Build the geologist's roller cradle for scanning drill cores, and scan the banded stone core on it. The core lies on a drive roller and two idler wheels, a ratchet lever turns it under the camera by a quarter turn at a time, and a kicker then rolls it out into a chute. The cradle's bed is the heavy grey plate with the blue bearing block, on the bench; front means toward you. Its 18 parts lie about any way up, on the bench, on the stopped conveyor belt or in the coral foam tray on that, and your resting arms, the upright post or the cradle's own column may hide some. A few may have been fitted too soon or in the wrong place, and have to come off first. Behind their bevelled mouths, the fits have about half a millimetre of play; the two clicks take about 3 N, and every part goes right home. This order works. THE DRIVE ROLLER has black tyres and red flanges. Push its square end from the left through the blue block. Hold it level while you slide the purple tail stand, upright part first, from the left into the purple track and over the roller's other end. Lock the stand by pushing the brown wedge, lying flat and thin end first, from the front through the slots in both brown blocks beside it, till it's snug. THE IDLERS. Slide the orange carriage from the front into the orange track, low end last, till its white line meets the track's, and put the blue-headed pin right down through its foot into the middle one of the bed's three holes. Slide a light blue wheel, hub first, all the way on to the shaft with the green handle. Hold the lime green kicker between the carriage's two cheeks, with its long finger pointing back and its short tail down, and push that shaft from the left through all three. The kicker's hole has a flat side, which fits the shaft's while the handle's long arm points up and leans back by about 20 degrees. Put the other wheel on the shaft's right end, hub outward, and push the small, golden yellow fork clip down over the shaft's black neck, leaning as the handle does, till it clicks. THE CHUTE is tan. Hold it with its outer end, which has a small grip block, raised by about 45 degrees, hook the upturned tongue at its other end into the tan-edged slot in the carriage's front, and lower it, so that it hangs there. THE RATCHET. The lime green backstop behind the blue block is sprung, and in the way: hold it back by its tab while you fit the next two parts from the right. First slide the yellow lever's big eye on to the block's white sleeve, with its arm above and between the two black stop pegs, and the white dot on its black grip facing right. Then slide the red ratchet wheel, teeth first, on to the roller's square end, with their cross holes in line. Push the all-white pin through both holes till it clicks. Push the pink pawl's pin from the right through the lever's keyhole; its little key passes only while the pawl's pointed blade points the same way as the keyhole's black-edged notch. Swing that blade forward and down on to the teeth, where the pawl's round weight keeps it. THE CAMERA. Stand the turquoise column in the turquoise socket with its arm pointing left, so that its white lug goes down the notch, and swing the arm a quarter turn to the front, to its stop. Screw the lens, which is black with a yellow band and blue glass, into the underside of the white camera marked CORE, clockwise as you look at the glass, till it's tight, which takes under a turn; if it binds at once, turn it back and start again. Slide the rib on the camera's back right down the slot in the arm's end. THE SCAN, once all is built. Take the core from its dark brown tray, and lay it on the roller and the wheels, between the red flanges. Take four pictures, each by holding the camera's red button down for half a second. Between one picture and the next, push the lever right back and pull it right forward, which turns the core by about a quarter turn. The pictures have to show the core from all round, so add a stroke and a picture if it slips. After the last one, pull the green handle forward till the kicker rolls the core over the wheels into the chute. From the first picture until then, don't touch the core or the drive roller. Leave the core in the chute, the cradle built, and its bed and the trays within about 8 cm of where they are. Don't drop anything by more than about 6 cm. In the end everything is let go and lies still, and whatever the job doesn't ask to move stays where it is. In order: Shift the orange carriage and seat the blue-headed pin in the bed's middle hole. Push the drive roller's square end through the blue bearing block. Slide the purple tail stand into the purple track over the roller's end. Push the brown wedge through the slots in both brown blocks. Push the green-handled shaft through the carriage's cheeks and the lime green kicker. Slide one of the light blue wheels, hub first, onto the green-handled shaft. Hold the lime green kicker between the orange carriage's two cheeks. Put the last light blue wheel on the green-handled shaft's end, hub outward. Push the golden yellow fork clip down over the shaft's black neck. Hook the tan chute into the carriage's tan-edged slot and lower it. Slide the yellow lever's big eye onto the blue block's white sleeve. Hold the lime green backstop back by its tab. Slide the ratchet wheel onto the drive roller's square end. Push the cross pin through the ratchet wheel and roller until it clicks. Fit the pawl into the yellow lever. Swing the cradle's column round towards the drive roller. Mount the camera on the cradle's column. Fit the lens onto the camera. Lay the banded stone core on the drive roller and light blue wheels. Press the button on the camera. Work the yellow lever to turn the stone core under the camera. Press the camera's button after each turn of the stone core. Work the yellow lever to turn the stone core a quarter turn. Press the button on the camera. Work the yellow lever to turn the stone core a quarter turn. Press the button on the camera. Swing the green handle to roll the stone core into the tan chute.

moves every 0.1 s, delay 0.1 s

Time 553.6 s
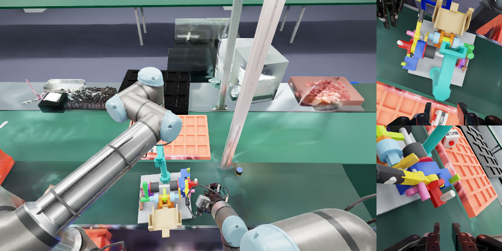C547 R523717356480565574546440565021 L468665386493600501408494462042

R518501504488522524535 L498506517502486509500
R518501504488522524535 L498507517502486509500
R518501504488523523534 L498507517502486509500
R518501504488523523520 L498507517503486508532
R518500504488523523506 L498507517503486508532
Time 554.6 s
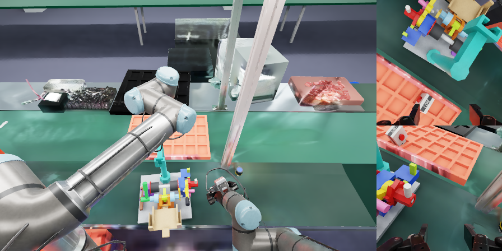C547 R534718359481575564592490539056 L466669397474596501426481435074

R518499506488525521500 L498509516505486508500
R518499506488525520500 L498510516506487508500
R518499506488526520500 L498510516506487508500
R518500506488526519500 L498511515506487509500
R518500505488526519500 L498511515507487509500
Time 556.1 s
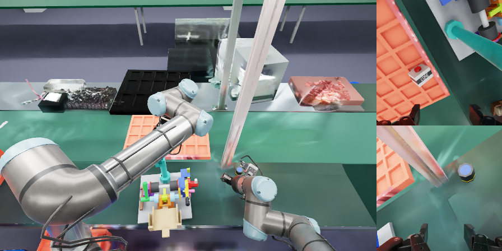C547 R549718365482586548580541456056 L462680408449586507461485409074

R517501508488529515500 L498520509511490508500
R517501508488529514500 L498520508512491508500
R513501506491522511500 L498516506509493506500
R512501507492521510500 L498516506509494506500
R511501507492520509500 L498515505508494505500
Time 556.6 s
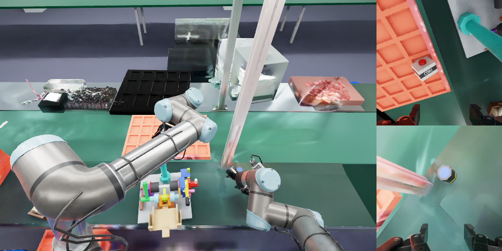C547 R553718367483589542558544432056 L461685411442581511470492405074

R510501506493519508500 L499514505507495505500
R510501506493518508500 L499514504507495505500
R510501506493518507500 L499514504507495504500
R509501506493517507500 L499514504507495504500
R508501505494515506500 L499512503507496504500
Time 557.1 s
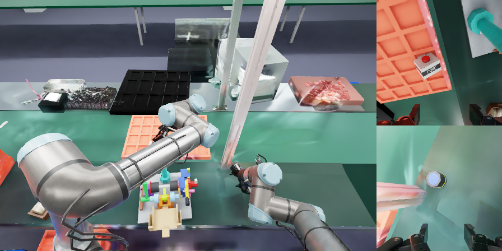C547 R556719369483591539539542418056 L461689412437576514476498403074

R508501505495514506500 L499512503506497503500
R507501505495513505500 L500511502506497503500
R507501505495512504500 L500510502505497503500
R506501504496511504500 L500509502505497503500
R505501504496510504500 L500509502504498503500
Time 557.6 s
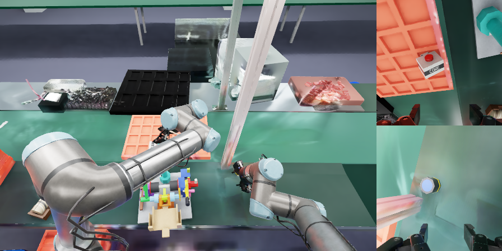C547 R558719371484592536525539412056 L460692413434573516480503402074

R505501504497509503500 L500508502504498502500
R504500503497507503500 L500507501503498502500
R504500503497507502500 L500506501503499502500
R503500503498506502500 L500506501503499501500
R503500503498506502500 L500506501503499501500
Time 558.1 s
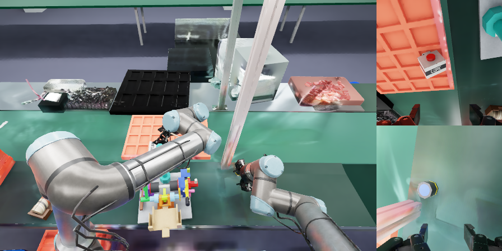C547 R559719372484592534517537409056 L460693413432571517481506402074

R503500502498505502500 L500506501503499501500
R503501502498505502500 L500506501502499501500
R503501502498505502500 L500505501502499502500
R503501502498505502500 L500505501
R503500503498506502500 L500505501502499502500
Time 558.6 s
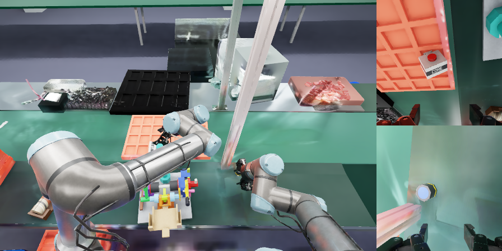C547 R560719372484593533512535407056 L460694413431570518482508402074

R503500503498506501500 L500505500502499502500
R503500503498506501500 L500506500503499501500
R503500502498505501500 L500506500503499501500
R502501502498505502500 L500506501503499501500
R501501502498503501500 L501504501
